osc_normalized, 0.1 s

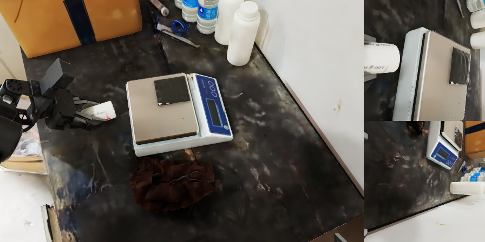R 260 -330 134, 79 21 -57, 26 -97 1, 107. L 583 174 49, 20 -68 -70, -96 -28 -1, 43. Camera 154 0 742, 49 -4 -87, -9 -100 0

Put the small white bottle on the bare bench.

[0.000, 0.000, 0.000, 0.000, 0.000, 0.000, -1.00, 0.014, 0.023, -0.004, -0.001, 0.009, 0.036, 0.39]
